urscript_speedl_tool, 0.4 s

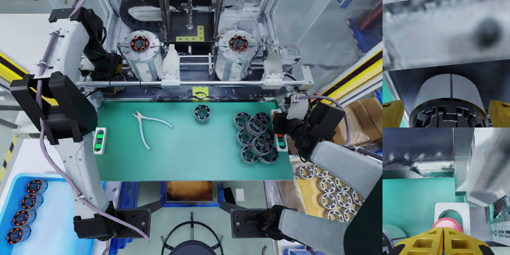R 316 577 254, -4 70 71, 100 6 1, 0. L -283 558 389, 3 100 -2, 10 2 99, 76. Camera 591, 0 94 34, 100 0 0

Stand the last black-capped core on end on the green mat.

speedl(in_tool([-0.001, 0.001, -0.001, 0.00, 0.00, 0.00]), a=5) # right
rq_move(255) # right
speedl(in_tool([-0.001, 0.001, 0.001, 0.00, 0.00, -0.01]), a=5) # left
rq_move(162) # left
